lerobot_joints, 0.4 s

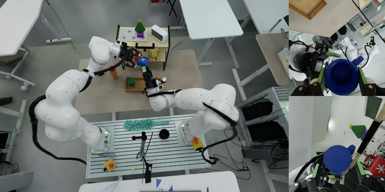R joints 40 -8 20 -157 -143 81 -136, 399 -42 337, 81 21 55, 59 -33 -74, 78. L joints -42 -9 14 -117 -61 115 -46, 430 -13 350, -15 -84 -52, 77 -43 47, 60. Camera -149 -4 1176, 35 -2 -93, -9 -100 -2
{"right_j1.pos": 40.0, "right_j2.pos": -8.5, "right_j3.pos": 20.4, "right_j4.pos": -157.2, "right_j5.pos": -142.6, "right_j6.pos": 80.7, "right_j7.pos": -135.8, "right_grip.pos": 95, "left_j1.pos": -41.9, "left_j2.pos": -9.1, "left_j3.pos": 14.2, "left_j4.pos": -117.2, "left_j5.pos": -61.1, "left_j6.pos": 115.4, "left_j7.pos": -45.5, "left_grip.pos": 74}

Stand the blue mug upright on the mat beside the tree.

{"right_j1.pos": 46.7, "right_j2.pos": 0.5, "right_j3.pos": 24.9, "right_j4.pos": -156.2, "right_j5.pos": -120.4, "right_j6.pos": 67.7, "right_j7.pos": -107.3, "right_grip.pos": 95, "left_j1.pos": -41.3, "left_j2.pos": -6.7, "left_j3.pos": 14.8, "left_j4.pos": -111.5, "left_j5.pos": -56.1, "left_j6.pos": 112.2, "left_j7.pos": -41.2, "left_grip.pos": 25}
